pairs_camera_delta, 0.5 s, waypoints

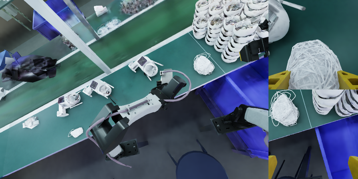R 473 -140 432, 24 -2 97, 95 -19 -24, 93. L 191 -45 681, 22 -46 86, 96 -5 -27, 51. Camera 719, -29 -36 -89

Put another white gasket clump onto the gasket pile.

R: position x=+0 y=+0 z=+0 rotation rx=+0.0 ry=-0.1 rz=+0.0 grip=+1 | L: position x=+153 y=-93 z=-37 rotation rx=+9.8 ry=+11.8 rz=+24.9 grip=-40
